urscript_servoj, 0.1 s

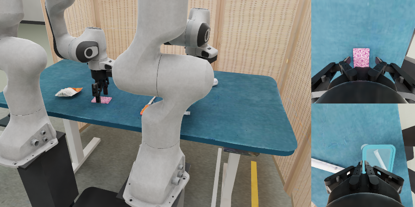R joints 6 1 -7 -149 2 149 61, 439 -249 104, -1 2 -100, -95 31 1, 7. L joints -7 7 -5 -162 2 169 22, 347 169 21, -2 0 -100, -99 -15 2, 85. Camera -536 -428 576, 82 30 -50, 34 -94 0
servoj([0.1127, 0.0169, -0.1135, -2.5952, 0.0411, 2.6091, 1.0581]) # right
rq_move(233) # right
servoj([-0.1285, 0.1302, -0.0862, -2.8304, 0.0321, 2.9425, 0.3861]) # left
rq_move(1) # left

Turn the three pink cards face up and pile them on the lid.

servoj([0.1639, -0.0532, -0.0596, -2.6603, -0.0025, 2.6087, 1.1311]) # right
rq_move(255) # right
servoj([-0.1538, 0.1719, -0.0696, -2.8083, 0.0657, 2.9793, 0.3437]) # left
